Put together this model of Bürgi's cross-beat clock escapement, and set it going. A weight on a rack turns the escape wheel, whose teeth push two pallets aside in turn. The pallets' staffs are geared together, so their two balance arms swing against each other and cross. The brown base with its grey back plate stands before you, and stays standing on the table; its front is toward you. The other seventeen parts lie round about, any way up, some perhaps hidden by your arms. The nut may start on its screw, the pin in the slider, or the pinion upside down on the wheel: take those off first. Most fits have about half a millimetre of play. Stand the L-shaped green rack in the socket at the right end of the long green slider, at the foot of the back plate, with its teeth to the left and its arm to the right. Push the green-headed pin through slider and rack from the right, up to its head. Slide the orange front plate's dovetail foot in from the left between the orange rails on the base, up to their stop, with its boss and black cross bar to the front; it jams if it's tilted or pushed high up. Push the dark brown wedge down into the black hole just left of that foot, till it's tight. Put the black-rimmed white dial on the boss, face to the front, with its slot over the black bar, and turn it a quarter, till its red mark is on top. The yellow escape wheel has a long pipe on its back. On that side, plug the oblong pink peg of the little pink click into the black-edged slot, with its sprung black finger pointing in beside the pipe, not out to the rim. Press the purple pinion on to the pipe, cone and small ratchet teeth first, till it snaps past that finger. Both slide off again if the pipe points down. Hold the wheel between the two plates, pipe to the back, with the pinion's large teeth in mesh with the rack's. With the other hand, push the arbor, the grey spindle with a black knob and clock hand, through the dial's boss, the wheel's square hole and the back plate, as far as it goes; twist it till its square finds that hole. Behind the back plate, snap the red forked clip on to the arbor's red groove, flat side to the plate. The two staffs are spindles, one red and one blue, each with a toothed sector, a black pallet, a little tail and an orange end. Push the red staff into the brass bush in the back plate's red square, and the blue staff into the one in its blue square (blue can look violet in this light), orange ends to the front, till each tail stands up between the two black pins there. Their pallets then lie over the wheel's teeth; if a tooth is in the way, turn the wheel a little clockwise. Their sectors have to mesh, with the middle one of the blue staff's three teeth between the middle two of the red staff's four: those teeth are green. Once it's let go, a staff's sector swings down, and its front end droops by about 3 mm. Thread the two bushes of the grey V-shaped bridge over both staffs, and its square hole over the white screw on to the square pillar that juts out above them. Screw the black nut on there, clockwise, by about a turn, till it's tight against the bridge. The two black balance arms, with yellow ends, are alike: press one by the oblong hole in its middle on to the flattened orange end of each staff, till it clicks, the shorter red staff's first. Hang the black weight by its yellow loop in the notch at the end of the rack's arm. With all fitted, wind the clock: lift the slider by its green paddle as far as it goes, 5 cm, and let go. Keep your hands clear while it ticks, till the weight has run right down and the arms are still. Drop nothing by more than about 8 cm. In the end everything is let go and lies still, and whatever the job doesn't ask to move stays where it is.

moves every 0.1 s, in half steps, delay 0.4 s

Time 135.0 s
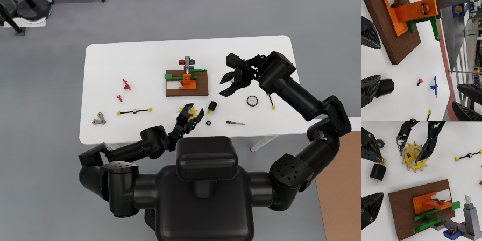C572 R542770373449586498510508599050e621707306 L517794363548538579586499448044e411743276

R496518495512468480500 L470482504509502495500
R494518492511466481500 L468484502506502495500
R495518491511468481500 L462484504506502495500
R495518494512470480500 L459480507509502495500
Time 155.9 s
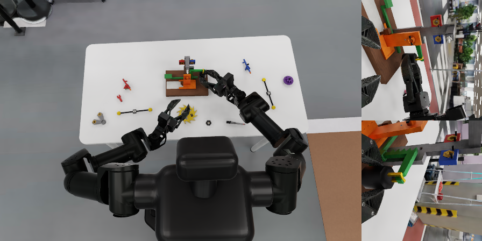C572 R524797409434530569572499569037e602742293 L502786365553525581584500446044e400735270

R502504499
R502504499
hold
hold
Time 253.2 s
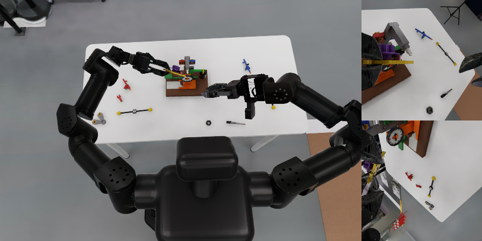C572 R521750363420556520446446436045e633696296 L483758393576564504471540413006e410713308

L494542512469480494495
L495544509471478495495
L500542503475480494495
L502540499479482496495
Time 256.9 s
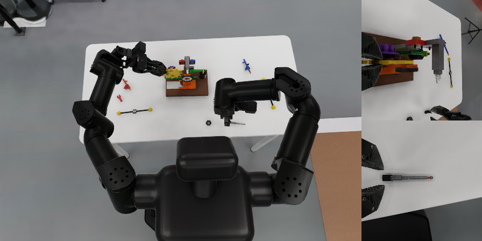C572 R557805345520598497488500401026e593689328 L480774400581559502502500400006e421717315

R504512502
R503514500
R502510499
R499506498
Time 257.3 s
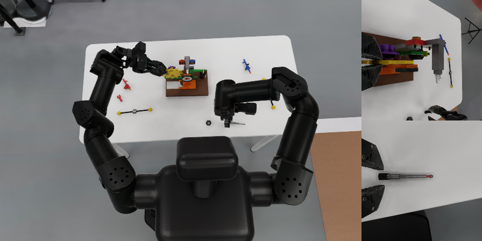C572 R558808345520598497488500401026e592689329 L480774400581559502502500400006e421717315

hold
hold
hold
R500502500500500500475
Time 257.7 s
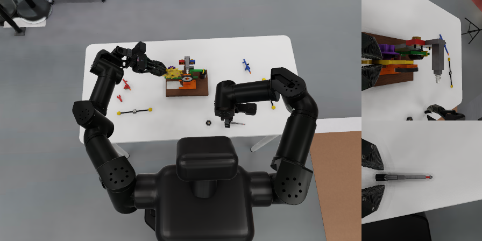C572 R558810345520598497488500401026e592689329 L480774400581559502502500400006e421717315

R500500500500500500475
R500500500500500500484
R500500500500500500489
R500500500500500500489
R500500500500500500489
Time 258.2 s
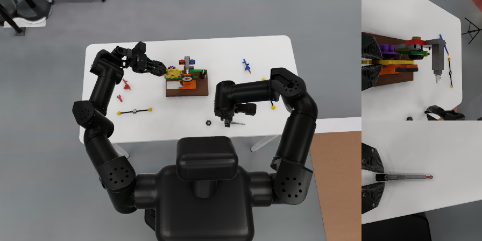C572 R558810345520598497488500401012e591689329 L480774400581559502502500400006e421717315

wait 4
R500490500
R500482500
R500462500
R500448500
R498452504509516508490
R497464505515532516490e552478479
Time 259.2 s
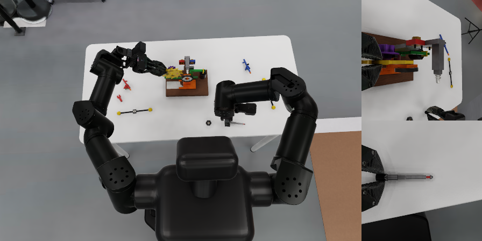C572 R558809345520598497488500401012e592688329 L480774400581559502502500400006e421717315

R500472503512542519490e560484473
R502472509514544517490
R499472508513548520490
R498472504509552521490
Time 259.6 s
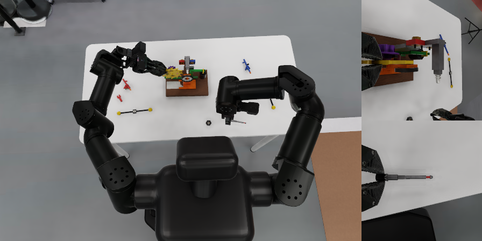C572 R557801344514599500477503403012e598685326 L480774400581559502502500400006e421717315

R497474505507556522490
R495474509507558522490
R495474507503560523490
R492474506501562524490
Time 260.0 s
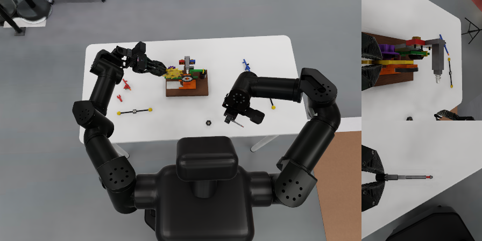C572 R556795346502600506444506417012e611684319 L480774400581559502502500400006e421717315

R493476508499564524490
R492478506496564524490
R491478507494566525490
R487478506493568526490
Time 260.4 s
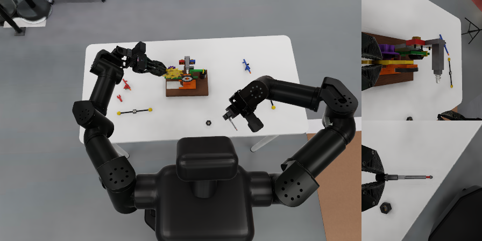C572 R554789348489599512413496450012e623685310 L480774400581559502502500400006e421717315

R487478506490570526490
R482480504485568527490
R481480505484568528490
R481482508483568526490
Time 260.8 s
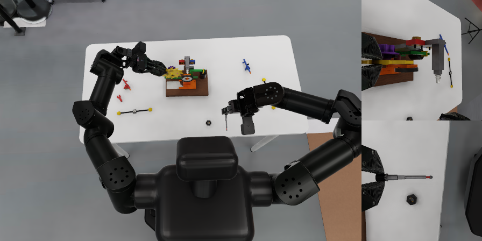C572 R551785351478596517403478498012e631688300 L480774400581559502502500400006e421717315

R479482506480568526490
R477482506480566526490
R472484507478564527490
R471484508477564529490
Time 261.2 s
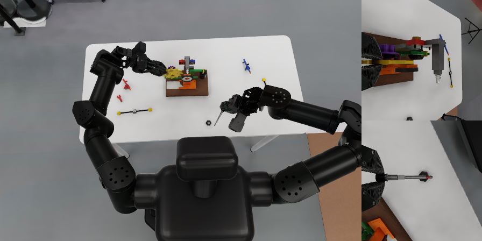C572 R547781353468593520422462549012e634690294 L480774400581559502502500400006e421717315

R468484508475564527490
R466486509473562527490
R463488508473560527490
R466488514473560527490
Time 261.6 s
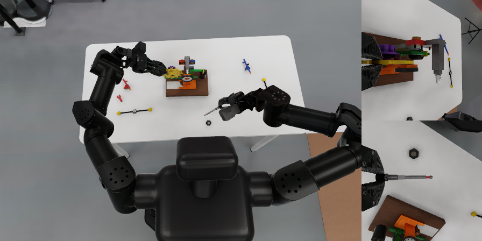C572 R542778355461589523466462586012e634693295 L480774400581559502502500400006e421717315

R463490514471560525490
R465492517471560525490
R463496514470556526490
R466500514469554525490
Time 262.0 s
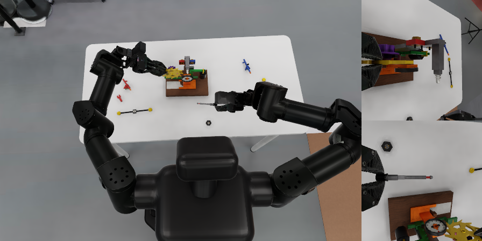C572 R536775357455586525516481597012e630696299 L480774400581559502502500400006e421717315

R463502514470552524490
R460504514470552524490
R459508509469550522490
R461510508470546521490
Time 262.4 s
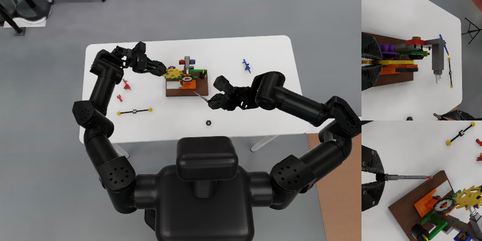C572 R529775360451583526557508582012e627702302 L480774400581559502502500400006e421717315

R459514507472544519490
R458516505472542519490
R454520503472538517490
R454522503474536515490
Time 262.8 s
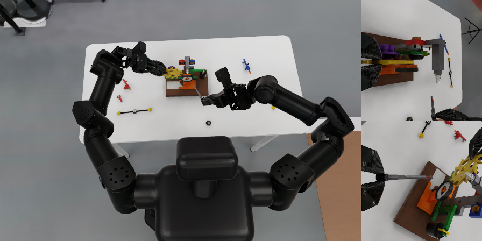C572 R521776362448581527579534551012e623709304 L480774400581559502502500400006e421717315

R450522501477532516490
R450526498478530515490
R464520513488516507490
R480514526
